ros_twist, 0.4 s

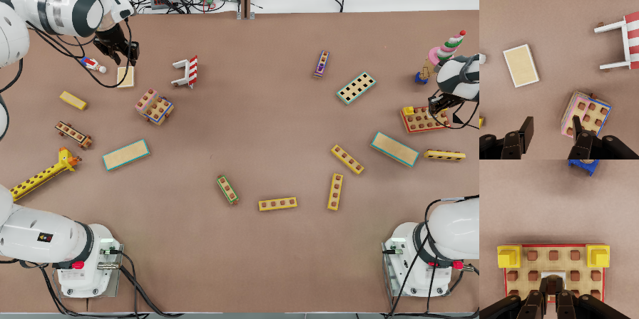R 459 -666 69, 0 1 -100, 14 -99 -1, 13. L 580 417 201, -1 0 -100, -18 -98 0, 50. Camera -89 23 1038, 35 1 -94, 0 -100 -1

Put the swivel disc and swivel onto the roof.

right_twist: {linear: {x: 0.000, y: -0.001, z: 0.000}, angular: {x: 0.00, y: 0.00, z: 0.00}}
right_gripper: {position: 0.000}
left_twist: {linear: {x: 0.000, y: 0.000, z: 0.000}, angular: {x: 0.00, y: 0.00, z: 0.00}}
left_gripper: {position: 0.050}
